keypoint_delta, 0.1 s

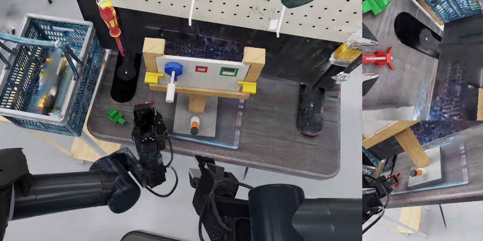R 37 638 119, -26 73 64, -32 56 -77, 25. L -95 810 292, -13 58 80, 99 1 15, 39. Camera 857, 0 94 33, 100 0 0

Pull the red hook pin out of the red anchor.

R500500500497502496500497503 L499501501504500501495499499
